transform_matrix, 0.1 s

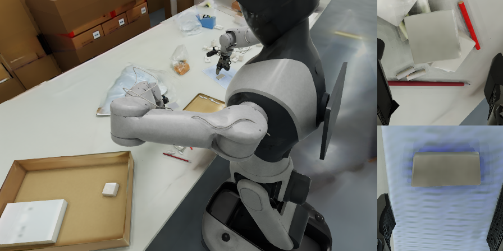R 431 -531 53, 13 -5 -99, -24 -97 2, 75. L 365 95 98, -23 -28 -93, -75 -56 35, 70. Camera -95 609 874, 38 -55 -74, -82 -57 0
right matrix: 0.962 -0.237 0.133 0.431 -0.232 -0.971 -0.048 -0.531 0.140 0.015 -0.990 0.053; gripper: 0.075
left matrix: 0.616 -0.753 -0.229 0.365 -0.783 -0.556 -0.280 0.095 0.084 0.351 -0.932 0.098; gripper: 0.070

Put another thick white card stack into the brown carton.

right matrix: 0.940 -0.238 0.245 0.429 -0.228 -0.971 -0.068 -0.523 0.254 0.008 -0.967 0.085; gripper: 0.076
left matrix: 0.617 -0.725 -0.306 0.362 -0.785 -0.596 -0.171 0.098 -0.058 0.345 -0.937 0.085; gripper: 0.069
